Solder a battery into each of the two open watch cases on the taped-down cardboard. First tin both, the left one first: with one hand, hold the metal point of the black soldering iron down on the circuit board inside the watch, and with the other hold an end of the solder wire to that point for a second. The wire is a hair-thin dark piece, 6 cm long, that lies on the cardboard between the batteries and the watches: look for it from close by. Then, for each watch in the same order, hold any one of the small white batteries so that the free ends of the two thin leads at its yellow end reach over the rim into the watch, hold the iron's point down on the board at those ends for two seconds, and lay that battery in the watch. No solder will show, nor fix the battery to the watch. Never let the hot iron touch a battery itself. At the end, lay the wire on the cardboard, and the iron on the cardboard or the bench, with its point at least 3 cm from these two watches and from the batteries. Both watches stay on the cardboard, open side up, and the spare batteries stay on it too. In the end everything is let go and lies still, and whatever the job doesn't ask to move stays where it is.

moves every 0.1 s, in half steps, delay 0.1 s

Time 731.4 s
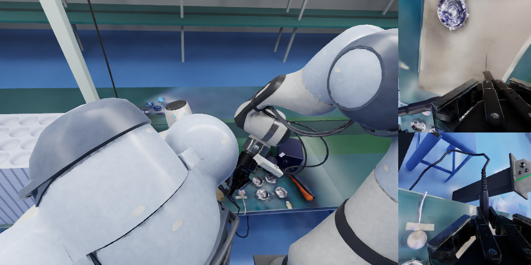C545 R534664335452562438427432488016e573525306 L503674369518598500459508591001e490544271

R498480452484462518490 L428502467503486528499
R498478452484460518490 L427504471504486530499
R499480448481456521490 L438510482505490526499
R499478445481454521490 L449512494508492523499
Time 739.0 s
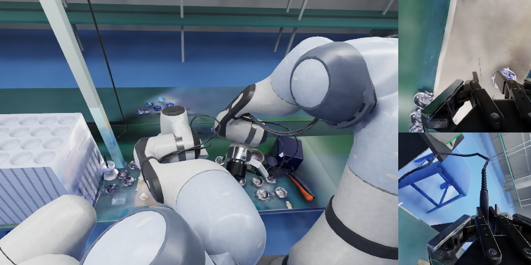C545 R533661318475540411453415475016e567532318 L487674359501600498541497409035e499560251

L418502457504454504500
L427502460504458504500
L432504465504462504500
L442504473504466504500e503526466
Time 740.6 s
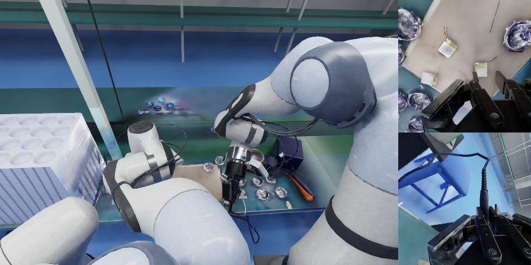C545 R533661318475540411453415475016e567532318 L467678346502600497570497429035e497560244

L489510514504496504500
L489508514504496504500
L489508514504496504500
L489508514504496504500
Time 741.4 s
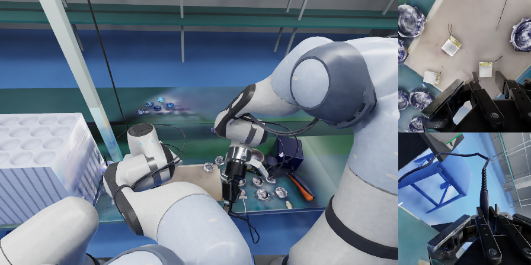C545 R533661318475540412453415475016e567532318 L465680347500600499571500430035e499563244

L508500503
L510500499
L509500497
L506500497
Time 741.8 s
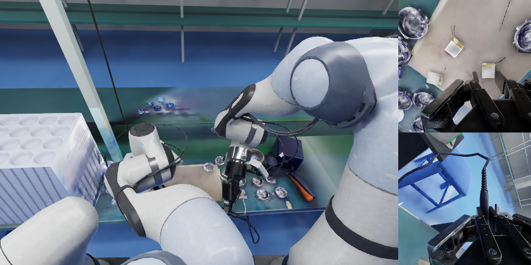C545 R532661318475540412453415475016e567532318 L465680348499600500571501429035e499565243

L503500497
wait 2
L504498499
L510498499499504499500
L510502499
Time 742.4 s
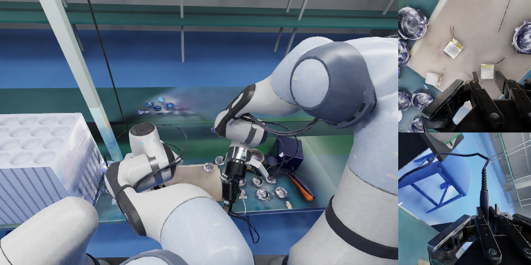C545 R532661318475539412453415475016e567532318 L466680348499600500571500430035e500565244

L507506499
L503510497
L500512497
L500510500
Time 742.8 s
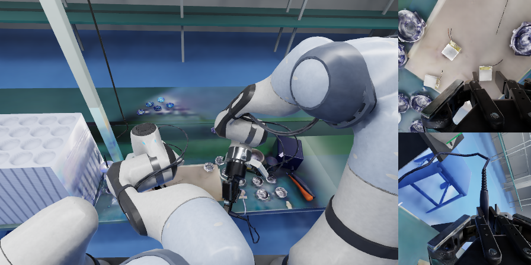C545 R532661318475539412453415475016e567532318 L467681347499600499571500429035e500565244

L501506501
L501504501
hold
hold
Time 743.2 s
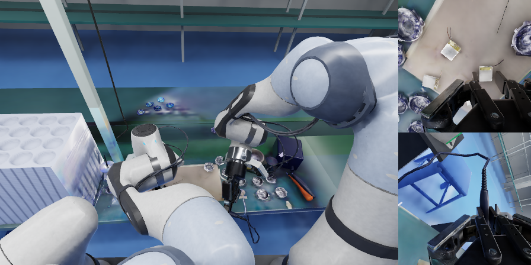C545 R532661318475539412453415475016e567532318 L467681347499600498571499430035e500565244

hold
hold
hold
hold
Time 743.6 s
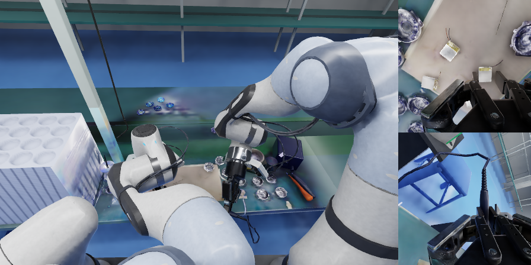C545 R532661318475539412453415475016e567532318 L467682347500600499570499429035e500566244

hold
hold
hold
hold
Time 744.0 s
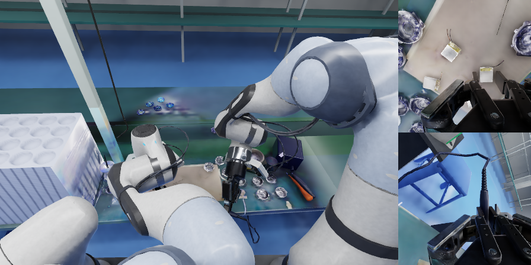C545 R532661318475539412453415475016e567532318 L467682348499600499570500429035e500566244

L501500499500500500465
L501500499500500500465
L501500499499500499465
L503500497499498499479
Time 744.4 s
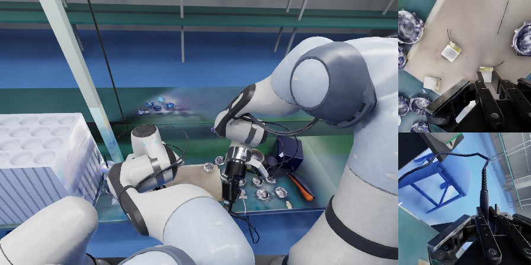C545 R532661318475539412453415475016e567532318 L466682348499600499570500428020e500565244

L503500497499498499479
L503500497499500499479
L503484497
L503468497
L530454505
L554446506
L557456501
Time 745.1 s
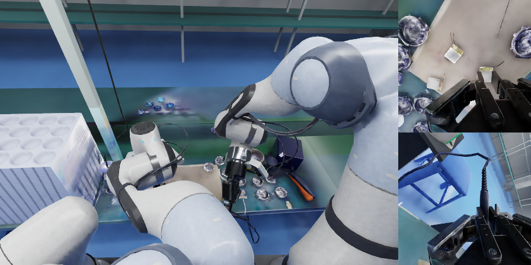C545 R532661318475539412453415475016e567532318 L468679349501600500570500429020e499564244

L541470496499544504490
L518482490497588506490
R490502507 L503488489499624507490
R482502513 L496488490500642506490
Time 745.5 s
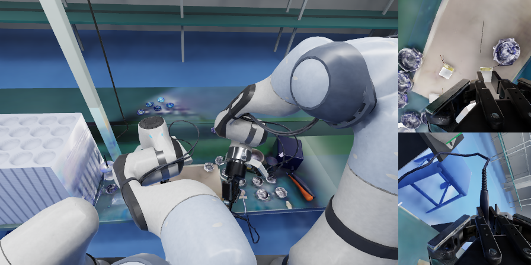C545 R532661318475539412453415476016e567532318 L475675350502600500549499413020e498562243

R473502518 L497488491500648506490
R469502522499500499490 L496490490500650506490
R467504527 L496490490499652504490
R466506528496500496490 L494492489499652504490
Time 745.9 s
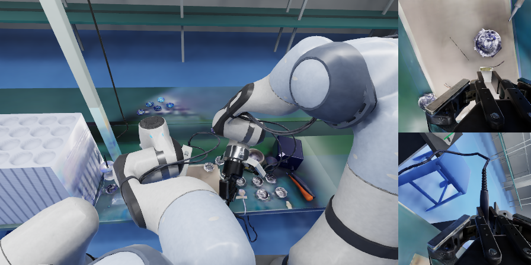C545 R529661320475540412453415475016e566532318 L475675350501600501476501403020e496560243

R467506527496498496490 L509490497507620507490
R466506525496498496490 L520486506517590506490
R469504522494498497490 L532484513525564506490
R472502520494498497490 L542484515531554503490
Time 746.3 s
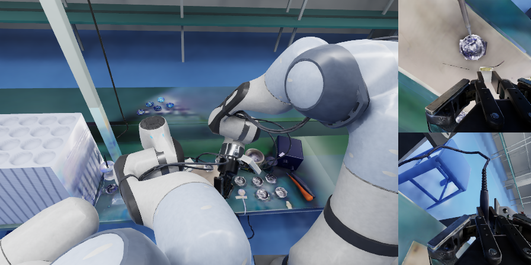C545 R525661323475540412451416476016e565534320 L477674352501600505426505433020e494556244

R476502515493498496490 L544486513533550502490e478506443
R482502513493496496490 L539486514533548502490e482510448
R484502510493496496490 L537486514533544502490
R486502508494496494490 L535488516530540502490
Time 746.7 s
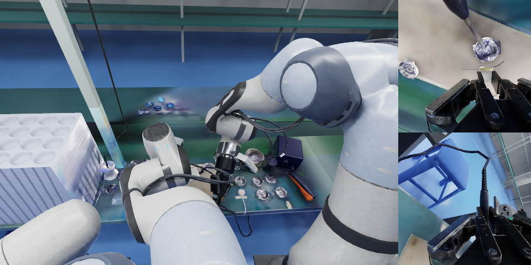C545 R523662324475539412450417477016e564535322 L484672356506598521411515456020e492555239

R490500507494498494490 L523490509521530502490
R490500507494498494490 L517494506517524503490
R490500507494496494490 L515498507517522503490
R490500507494496497490 L513498504514516503490
